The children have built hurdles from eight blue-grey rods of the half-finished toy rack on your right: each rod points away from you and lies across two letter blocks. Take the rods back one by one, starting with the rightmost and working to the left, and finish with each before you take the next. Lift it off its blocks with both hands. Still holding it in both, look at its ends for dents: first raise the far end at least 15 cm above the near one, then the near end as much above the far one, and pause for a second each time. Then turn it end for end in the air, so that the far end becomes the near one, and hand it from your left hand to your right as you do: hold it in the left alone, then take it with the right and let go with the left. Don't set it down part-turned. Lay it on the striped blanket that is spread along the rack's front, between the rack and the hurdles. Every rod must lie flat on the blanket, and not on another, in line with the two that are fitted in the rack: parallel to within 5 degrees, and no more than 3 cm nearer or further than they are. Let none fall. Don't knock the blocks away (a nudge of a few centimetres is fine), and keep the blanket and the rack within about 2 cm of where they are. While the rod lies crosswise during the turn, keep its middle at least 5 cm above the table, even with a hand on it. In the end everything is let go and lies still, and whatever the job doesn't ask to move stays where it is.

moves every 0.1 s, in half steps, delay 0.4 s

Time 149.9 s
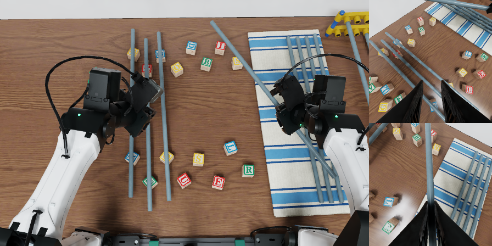C569 R563699337476581553587494548012 L476687328544577546575497434031

R563566485493544505490 L502556489491434495500
R556574484490540505490 L501554493494434495500
R540558484489528504490 L493542496494448498500
R529552488492520503490 L490546497493452499500
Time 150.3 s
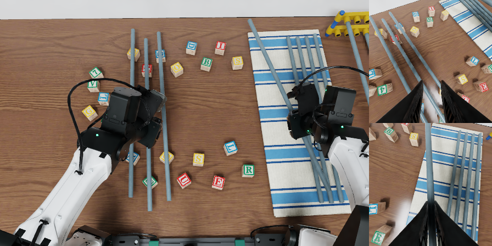C569 R574706335487581557596497526012 L479697325533579552589491456031

R524546494496516502490 L496544499496454499500
R519552490496514502490 L500546497497458500500
R515540489494510500490 L494534495496468502500
R512532489494508500490 L491528498499470502500
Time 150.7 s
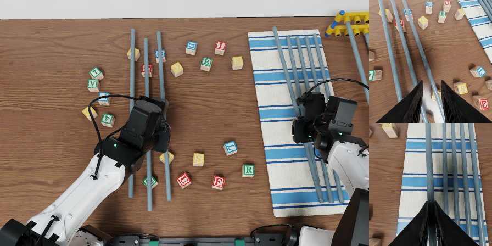C569 R580715334493582556599500512012 L480702324522580556597488479031

R512528495496506499490 L496524499499472502500
R511530493496506499490 L497528497499474502500
R509532492496506499490 L497524497500476503500
R509524492496506499490 L497516500503480503500
